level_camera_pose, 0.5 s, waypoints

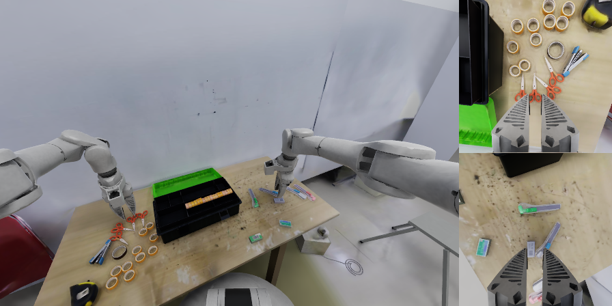R 245 608 646, -1 99 16, -4 -16 99, 41. L -455 611 513, -3 100 6, -83 1 -55, 31. Base. Camera 672, 0 50 86, 100 1 0
R561652411499599516496484599041 L386653378497600506417501445031 B500500500

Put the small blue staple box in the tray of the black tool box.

R562659409500599515498485599041 L388660378496600506417500444031 B499499500
